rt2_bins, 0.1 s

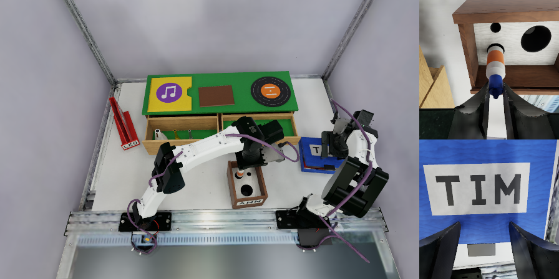R 232 -443 86, 33 -7 -94, -13 -99 3, 62. L 162 -71 157, 3 -16 -99, -100 -10 -1, 17. Camera -178 35 956, 50 1 -87, -1 -100 -2

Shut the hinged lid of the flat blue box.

0 127 129 125 129 129 127 82 128 128 128 128 128 128 255
